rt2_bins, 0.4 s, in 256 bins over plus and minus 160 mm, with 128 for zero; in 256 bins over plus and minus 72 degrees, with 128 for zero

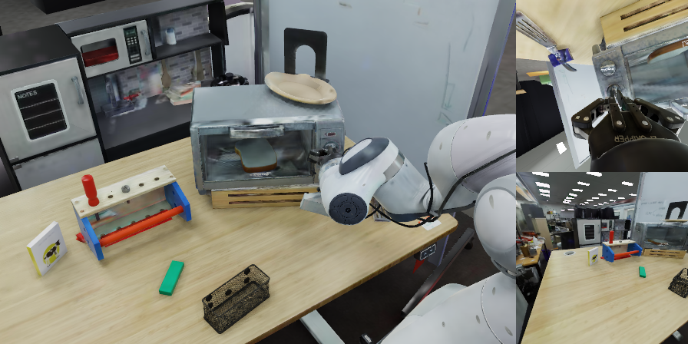R 470 -270 183, 68 -66 -32, 73 64 24, 13. Camera -163 508 915, 59 -50 -63, -65 -76 0

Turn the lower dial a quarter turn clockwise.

0 118 137 126 126 129 129 146
